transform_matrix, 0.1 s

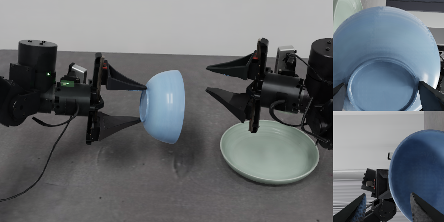R 313 -100 219, 34 94 -2, -1 -1 -100, 39. L 317 32 164, 24 -95 -20, 9 -18 98, 61. Camera -338 -62 592, 83 5 -56, 6 -100 0
right matrix: 0.942 -0.014 0.336 0.313 -0.337 -0.013 0.942 -0.100 -0.009 -1.000 -0.017 0.219; gripper: 0.039
left matrix: 0.968 0.085 0.238 0.317 0.250 -0.183 -0.951 0.032 -0.038 0.979 -0.198 0.164; gripper: 0.061

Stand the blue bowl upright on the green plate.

right matrix: 0.942 -0.014 0.335 0.313 -0.335 -0.012 0.942 -0.100 -0.009 -1.000 -0.016 0.219; gripper: 0.040
left matrix: 0.971 0.063 0.230 0.316 0.237 -0.179 -0.955 0.031 -0.019 0.982 -0.189 0.169; gripper: 0.048
